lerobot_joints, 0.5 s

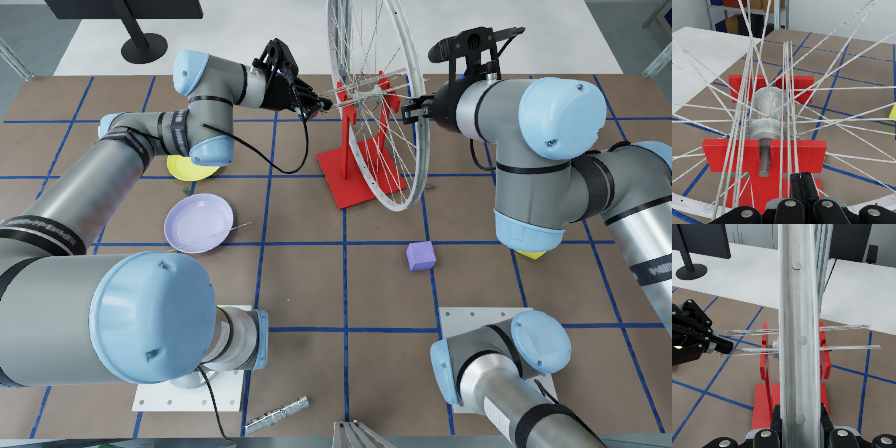R joints 106 -126 118 -135 -87 -3, 358 -116 491, 72 26 -64, 35 -94 0, 24. L joints -88 -82 -119 -40 38 56, 492 51 358, 30 -78 -55, -93 -36 0, 4. Camera -114 24 942, 46 0 -89, 0 -100 0
{"right_j1.pos": 106.5, "right_j2.pos": -126.1, "right_j3.pos": 118.1, "right_j4.pos": -134.7, "right_j5.pos": -86.9, "right_j6.pos": -3.0, "right_grip.pos": 28, "left_j1.pos": -87.5, "left_j2.pos": -82.4, "left_j3.pos": -119.2, "left_j4.pos": -40.1, "left_j5.pos": 38.2, "left_j6.pos": 55.9, "left_grip.pos": 4}

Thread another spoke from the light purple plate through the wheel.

{"right_j1.pos": 106.5, "right_j2.pos": -126.1, "right_j3.pos": 118.1, "right_j4.pos": -134.7, "right_j5.pos": -86.9, "right_j6.pos": -3.0, "right_grip.pos": 0, "left_j1.pos": -88.2, "left_j2.pos": -82.8, "left_j3.pos": -118.8, "left_j4.pos": -40.5, "left_j5.pos": 39.5, "left_j6.pos": 55.7, "left_grip.pos": 0}
